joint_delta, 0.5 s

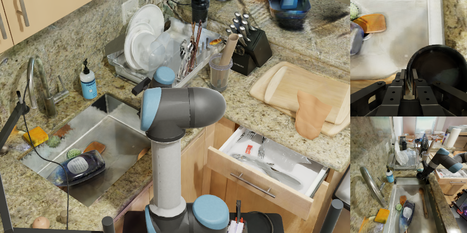R joints -175 -78 118 -145 -73 -48, 526 249 221, 22 31 -92, 81 -58 0, 8. Camera -903 99 1563, 73 1 -68, 2 -100 0

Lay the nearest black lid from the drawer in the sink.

R594617460440518445492
